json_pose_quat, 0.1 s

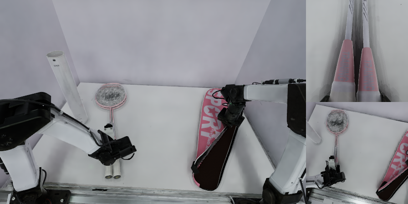R 352 -362 60, 11 -11 -99, 66 75 -1, 2. L 236 198 19, 67 19 -71, 25 -97 -1, 51. Camera -174 7 670, 75 1 -66, 3 -100 2
{"right": {"position": [0.352, -0.362, 0.060], "rotation": [0.073, 0.349, 0.934, -0.032], "gripper": 0.002}, "left": {"position": [0.236, 0.198, 0.019], "rotation": [0.055, -0.918, -0.116, -0.374], "gripper": 0.051}}

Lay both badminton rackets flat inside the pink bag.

{"right": {"gripper": 0.000}, "left": {"rotation": [0.055, -0.919, -0.116, -0.374], "gripper": 0.009}}
